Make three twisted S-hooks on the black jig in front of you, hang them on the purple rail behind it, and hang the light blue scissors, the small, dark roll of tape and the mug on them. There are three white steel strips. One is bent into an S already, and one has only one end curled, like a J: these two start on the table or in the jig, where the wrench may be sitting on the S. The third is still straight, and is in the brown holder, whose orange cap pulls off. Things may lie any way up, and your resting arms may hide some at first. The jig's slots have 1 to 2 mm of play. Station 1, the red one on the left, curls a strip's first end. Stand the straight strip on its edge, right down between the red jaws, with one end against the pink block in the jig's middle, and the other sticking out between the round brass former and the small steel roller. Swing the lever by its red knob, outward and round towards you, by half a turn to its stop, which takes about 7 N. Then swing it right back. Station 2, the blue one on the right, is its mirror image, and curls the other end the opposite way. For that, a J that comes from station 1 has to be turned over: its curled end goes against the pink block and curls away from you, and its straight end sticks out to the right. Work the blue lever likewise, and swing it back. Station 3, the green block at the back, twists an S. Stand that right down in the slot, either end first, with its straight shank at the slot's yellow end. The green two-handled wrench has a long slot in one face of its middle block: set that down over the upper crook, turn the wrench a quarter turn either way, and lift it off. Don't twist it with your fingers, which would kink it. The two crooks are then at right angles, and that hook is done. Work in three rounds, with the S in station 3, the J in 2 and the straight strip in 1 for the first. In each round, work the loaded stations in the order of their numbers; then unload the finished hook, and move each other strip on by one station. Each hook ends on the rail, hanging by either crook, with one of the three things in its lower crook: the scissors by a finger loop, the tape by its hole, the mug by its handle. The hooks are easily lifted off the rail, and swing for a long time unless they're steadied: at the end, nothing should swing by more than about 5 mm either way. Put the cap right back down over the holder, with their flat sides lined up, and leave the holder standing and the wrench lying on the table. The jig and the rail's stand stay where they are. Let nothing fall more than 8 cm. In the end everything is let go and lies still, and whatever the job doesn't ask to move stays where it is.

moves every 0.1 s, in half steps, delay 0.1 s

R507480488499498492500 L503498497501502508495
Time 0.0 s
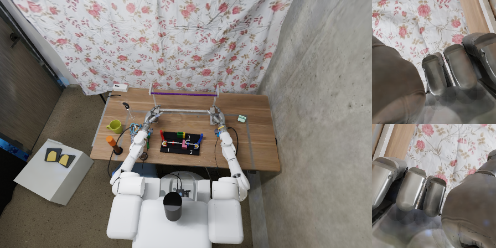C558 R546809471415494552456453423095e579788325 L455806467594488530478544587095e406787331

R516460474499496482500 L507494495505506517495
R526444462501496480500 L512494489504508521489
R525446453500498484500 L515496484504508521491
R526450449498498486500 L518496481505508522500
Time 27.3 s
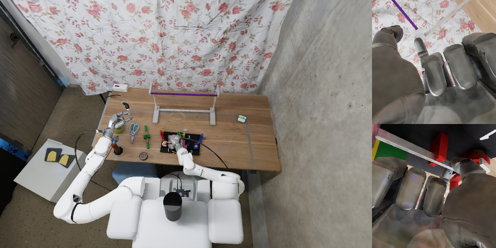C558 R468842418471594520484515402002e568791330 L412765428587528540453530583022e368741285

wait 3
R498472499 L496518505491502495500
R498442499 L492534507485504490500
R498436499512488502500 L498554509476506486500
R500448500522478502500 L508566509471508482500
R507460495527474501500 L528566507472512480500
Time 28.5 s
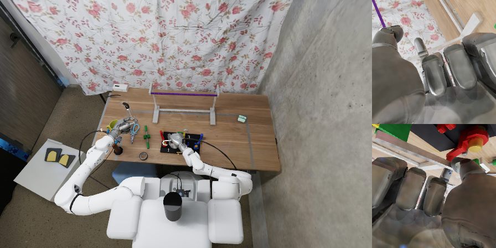C558 R469828415465588530505534406001e583784329 L418783429596518522472562573022e366739296

R509472492520484501500 L542532503484512487500
R508470491519482502500 L546524504486514489500
R507464485522478502500 L556528501484516485500
R511470493520482501500 L551528500487514487500e507526536
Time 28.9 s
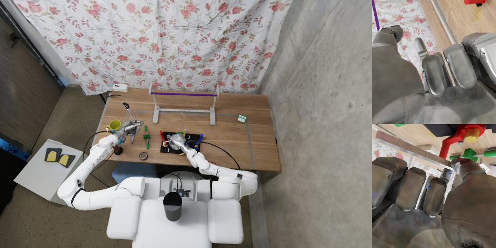C558 R470823412459583536517546413001e590780328 L428790429599508511487574566022e366741303

R509466492520482501500 L551526500486514489500e509540530
R510464488523478500500 L562514503485516483500
R512470492520482501500 L555504506490516487500
R509472492522482502500 L554508503489516488500e516548534
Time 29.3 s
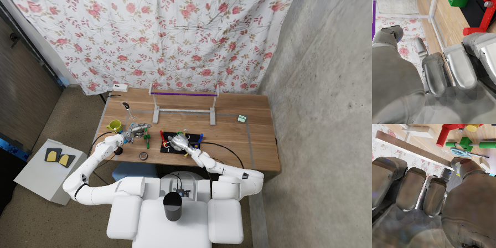C558 R472817408452578541529558424001e597774327 L439796427600498500502582558022e368746311

R510470488524480502500 L564510500487520484500e524566534
R512476492518482499500 L557500505490516484500
R510478490518482499500 L556496507490516487500
R510472490524478502500 L564502500486520486500
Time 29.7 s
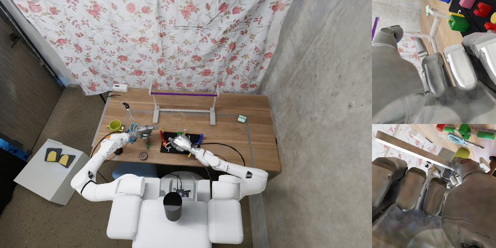C558 R474812405446571544537568437001e601769328 L451799425599488488516586548022e372755318

R511480493520482501500 L555502498487518487500
R511482496521482499500 L555498498489518488500
R509478492526476500500 L562500493486522486500
R507484498518482499500 L549500496489516488500
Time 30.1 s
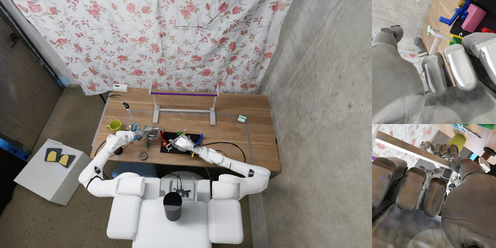C558 R475808401438563546545577454001e603766330 L462801423594477476530589535022e376761326

R509488502518484499500 L545498498488518490500
R505486497523478500500 L546500494485522490500
R506490502517484501500 L541500497488518493500
R504492508513490500500 L534496502489516494500
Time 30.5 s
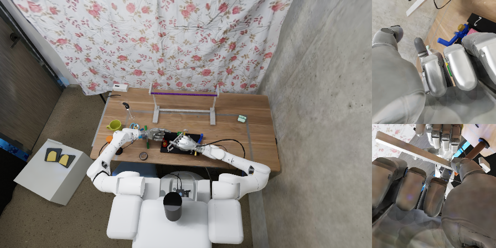C558 R477806399431557545550582472001e602764333 L472802420588467466541589520022e382765336

R500496503510490500500 L530498498488518496500
R500494503510492500500 L530500498489516494500
R501496506508494499500 L522498502493510497500
R499496504 L517502501491512498500
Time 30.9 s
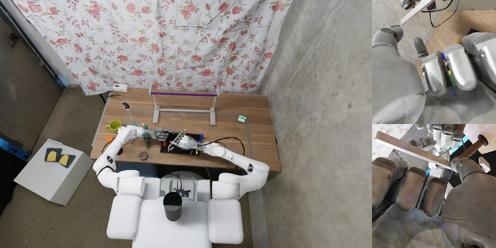C558 R477805399428554544551584480001e601764335 L478802418582460459547588508022e388766344

R499496504 L516502500488514498500
R497496503 L516500503488512498500
R497498503e497508495 L516500503491512498500
R499498502e497510495 L510500503493508499500
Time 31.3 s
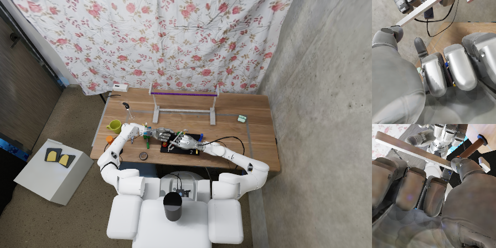C558 R477805400428554544551584482001e601764336 L481802417577455455548587496022e393766351

L509502505490510500500
L506504505487514500500
L507502508492508501500
L504496508
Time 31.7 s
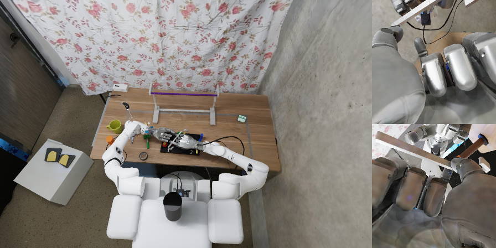C558 R477804400428553544551584482001e601765335 L482803417573451453549586486022e398765357

L499498504
hold
hold
hold
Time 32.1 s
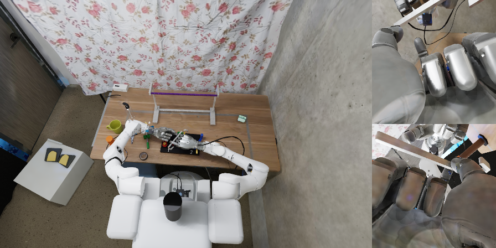C558 R477805400428553544551584482001e601765335 L483803418573451453548586485022e398765358

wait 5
L509494495503500500500
L518488487
L524480480503500497500
L523484478
L518488481503500500500
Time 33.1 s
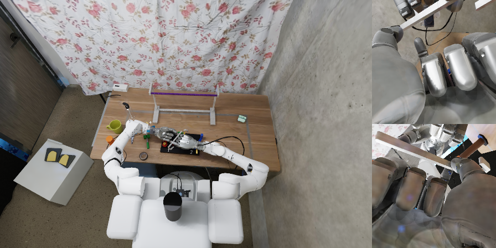C558 R477805400428553544551584482001e601765335 L486800416574452452548587488022e397765356

L514490486
L510490490
L510492490
L508494491
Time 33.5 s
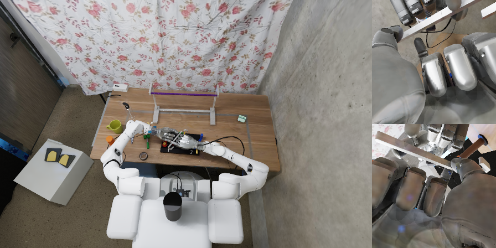C558 R477805400428553544551584482001e601765335 L489798414574453452548587489022e396766354

L505498494501500498476
L501500496501500498476
hold
hold
